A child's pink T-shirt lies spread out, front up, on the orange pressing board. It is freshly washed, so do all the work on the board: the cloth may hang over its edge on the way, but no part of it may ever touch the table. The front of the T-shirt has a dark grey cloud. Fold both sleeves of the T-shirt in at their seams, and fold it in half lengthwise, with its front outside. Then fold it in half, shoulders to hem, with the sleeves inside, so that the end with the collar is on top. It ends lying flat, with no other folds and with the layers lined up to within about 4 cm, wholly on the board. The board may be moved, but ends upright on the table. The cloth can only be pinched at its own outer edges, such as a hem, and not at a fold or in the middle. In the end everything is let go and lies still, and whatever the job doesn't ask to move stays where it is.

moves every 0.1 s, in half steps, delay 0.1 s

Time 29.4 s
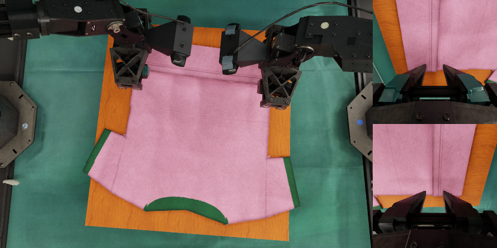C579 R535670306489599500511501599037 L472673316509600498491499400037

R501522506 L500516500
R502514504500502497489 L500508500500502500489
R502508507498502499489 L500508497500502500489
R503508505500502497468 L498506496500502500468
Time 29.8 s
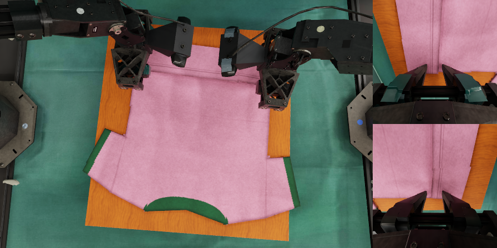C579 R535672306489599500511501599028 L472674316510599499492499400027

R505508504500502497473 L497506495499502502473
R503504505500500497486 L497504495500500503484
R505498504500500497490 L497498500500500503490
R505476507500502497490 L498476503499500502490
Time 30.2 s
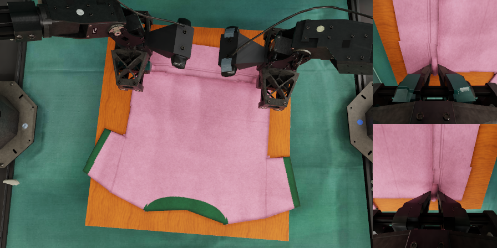C579 R535672306489599500511501599011 L472674315510599498491499400011

R504456508498502499490 L498456503499500502490
R501426518497502500490 L503426515
R496402528496500505490 L509400527498500496490
R497404546491500505490 L513396546492500494490
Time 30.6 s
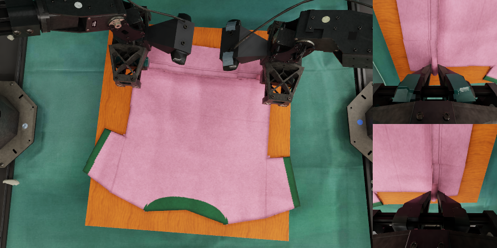C579 R537663308492600498511503599011 L471666317506600496491497401011

R500412558487502507490 L511404560488500496490
R503436574481504508490 L511432573481498498490
R504458582477504507490 L514460580474498500490
R505492581472502506490 L512494578472498501490
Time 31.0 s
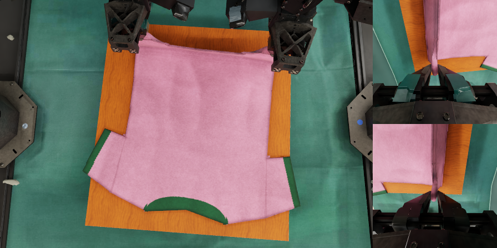C579 R537653320490599487511514598011 L473655328506599485491486401010

R505514578471502508490 L513514577472498501490
R500530561474502507490 L511528560476498499490
R498534547478502505490 L511532544480500500490
R495524529486500504514 L509524527488500499514
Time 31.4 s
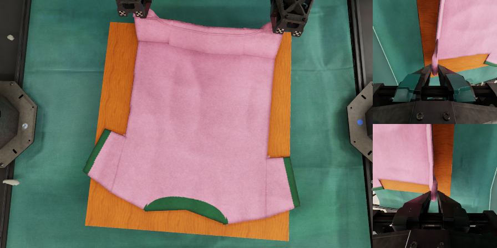C579 R539658331487595471512530595011 L474661340505595470493470405010

R495514519495500503510 L509512515494502498509
R497506513499500502516 L508502509500502497516
R494498511500500503509 L508494506501502496509
R495478506502500504512 L506474505501500496512
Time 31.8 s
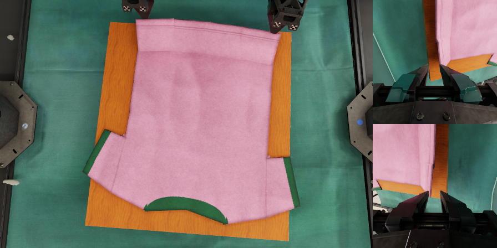C579 R539662333488594468512533594028 L474664341504594467493467406028

R495460506502500504507 L506456505501500496507
R496438502503500505506 L504436498504500495506
R497422498505500504500 L502424494507500495500
R501440444511464509500 L485438448511538489500
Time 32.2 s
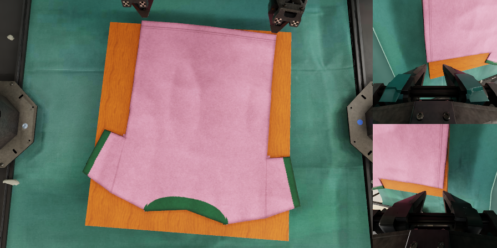C579 R539656333488594469513533594037 L474659342504594467493467406036

R507464391516426512500 L468454401515576484500
R509486349519402512500 L458476363516598482500
R512498339519398512500 L454490352516602482500
R517506343519400512500 L449498355516600482500
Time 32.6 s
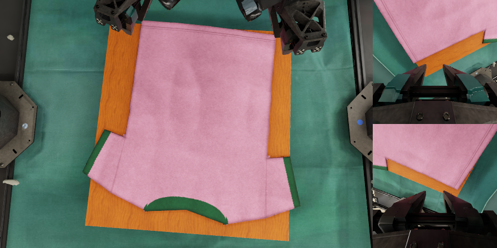C579 R541653311497597474462523590038 L468656323496597474443477421036

R519510344517402511500 L446504358515598484500
R519516344515406510500 L446510358514596486500
R519518344515406510500 L447516361514596486500
R519526347515408510500 L447522361514594486500
